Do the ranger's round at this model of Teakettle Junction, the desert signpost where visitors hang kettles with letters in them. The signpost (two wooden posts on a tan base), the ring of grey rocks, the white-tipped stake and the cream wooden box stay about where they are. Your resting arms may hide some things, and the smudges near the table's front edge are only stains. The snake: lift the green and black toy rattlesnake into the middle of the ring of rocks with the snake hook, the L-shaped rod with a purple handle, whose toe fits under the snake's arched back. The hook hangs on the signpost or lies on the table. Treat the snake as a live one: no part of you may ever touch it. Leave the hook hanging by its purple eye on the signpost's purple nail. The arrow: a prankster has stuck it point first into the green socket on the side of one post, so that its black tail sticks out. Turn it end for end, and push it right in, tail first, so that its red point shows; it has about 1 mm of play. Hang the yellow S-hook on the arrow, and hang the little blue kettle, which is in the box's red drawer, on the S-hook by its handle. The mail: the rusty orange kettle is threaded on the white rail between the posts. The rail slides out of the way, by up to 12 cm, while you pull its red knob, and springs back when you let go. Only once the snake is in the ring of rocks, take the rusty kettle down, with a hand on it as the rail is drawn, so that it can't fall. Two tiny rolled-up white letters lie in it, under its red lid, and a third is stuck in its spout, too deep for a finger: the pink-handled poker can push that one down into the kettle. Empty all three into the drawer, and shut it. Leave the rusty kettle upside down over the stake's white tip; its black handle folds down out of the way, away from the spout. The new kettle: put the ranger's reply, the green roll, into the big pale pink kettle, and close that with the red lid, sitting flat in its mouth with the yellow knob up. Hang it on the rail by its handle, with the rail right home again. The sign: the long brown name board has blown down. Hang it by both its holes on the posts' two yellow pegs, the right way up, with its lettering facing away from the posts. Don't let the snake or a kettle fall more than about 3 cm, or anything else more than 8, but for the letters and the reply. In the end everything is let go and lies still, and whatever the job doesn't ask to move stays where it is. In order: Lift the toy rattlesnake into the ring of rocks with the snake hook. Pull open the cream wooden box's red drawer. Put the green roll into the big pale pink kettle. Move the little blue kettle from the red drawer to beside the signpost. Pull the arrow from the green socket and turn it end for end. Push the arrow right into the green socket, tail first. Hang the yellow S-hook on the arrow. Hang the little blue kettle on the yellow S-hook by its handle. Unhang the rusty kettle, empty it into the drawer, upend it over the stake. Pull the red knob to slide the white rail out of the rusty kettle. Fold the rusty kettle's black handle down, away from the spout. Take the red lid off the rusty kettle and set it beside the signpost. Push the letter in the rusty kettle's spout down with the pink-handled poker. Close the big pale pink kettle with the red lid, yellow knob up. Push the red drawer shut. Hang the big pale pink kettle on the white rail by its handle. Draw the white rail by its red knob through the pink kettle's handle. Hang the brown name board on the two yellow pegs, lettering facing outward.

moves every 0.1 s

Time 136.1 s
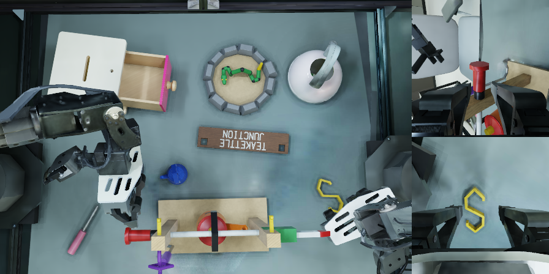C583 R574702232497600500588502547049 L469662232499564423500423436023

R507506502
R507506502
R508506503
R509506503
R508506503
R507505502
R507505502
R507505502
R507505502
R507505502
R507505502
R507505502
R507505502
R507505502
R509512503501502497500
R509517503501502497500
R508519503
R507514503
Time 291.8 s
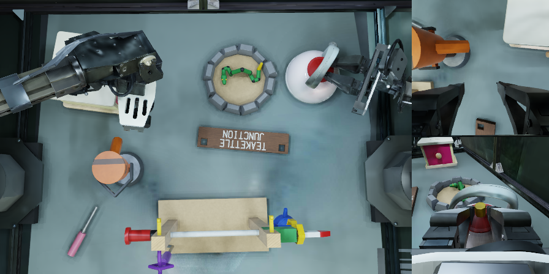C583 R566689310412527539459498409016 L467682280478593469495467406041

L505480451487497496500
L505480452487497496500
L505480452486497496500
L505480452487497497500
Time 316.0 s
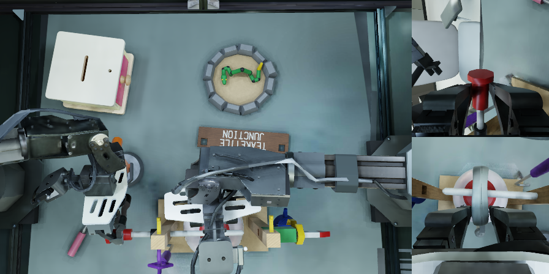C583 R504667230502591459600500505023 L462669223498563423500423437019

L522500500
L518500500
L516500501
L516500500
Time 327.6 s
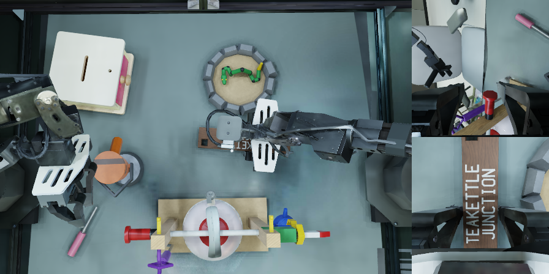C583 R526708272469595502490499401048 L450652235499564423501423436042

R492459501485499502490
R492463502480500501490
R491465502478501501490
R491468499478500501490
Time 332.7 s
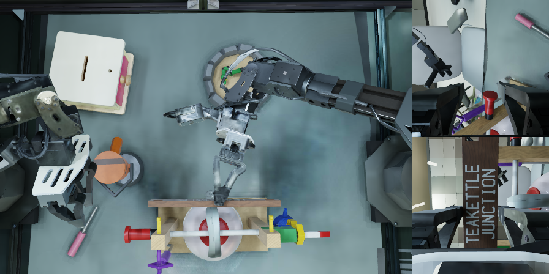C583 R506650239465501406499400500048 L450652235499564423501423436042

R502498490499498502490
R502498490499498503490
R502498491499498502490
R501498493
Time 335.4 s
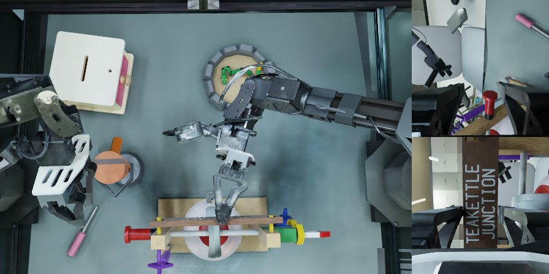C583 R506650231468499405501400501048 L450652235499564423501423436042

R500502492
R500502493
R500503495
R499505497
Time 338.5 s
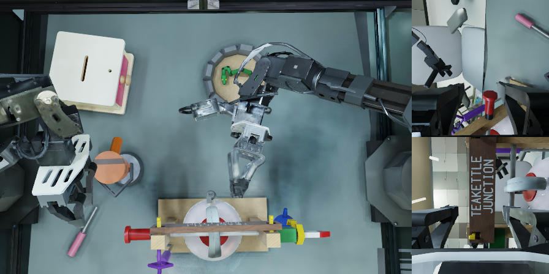C583 R514651242468499405501400501061 L450652235499564423501423436042

R510498513
R508498510
R508498508
R508498509
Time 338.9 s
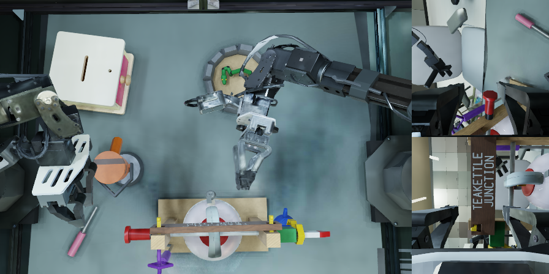C583 R516650245468499405501400501061 L450652235499564423501423436042

R508498509
R508498509
R508498509
R506499507
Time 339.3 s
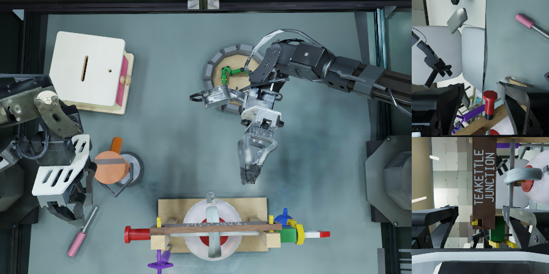C583 R518650247468499405501400501061 L450652235499564423501423436042

R504499505
R502500503
R502499502
R502500502
R502500502
R502499502
R502499502
R501500502
R502500502
R502500502
R502500502
R502500502
R501500502
R502499502
R501500502
R501500502
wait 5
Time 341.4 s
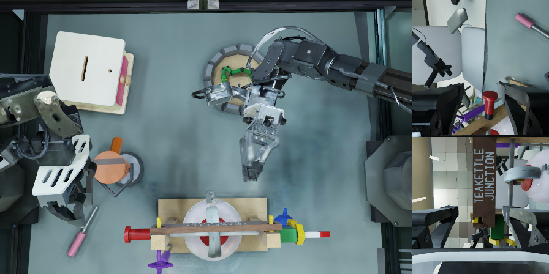C583 R519650248468499405501400501061 L450652235499564423500423436042

hold
hold
hold
hold
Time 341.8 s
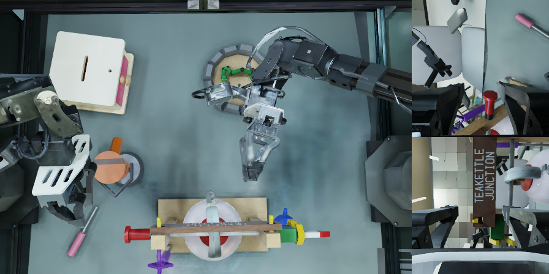C583 R519650248468499405501400501061 L450652235499564423500423436042

done
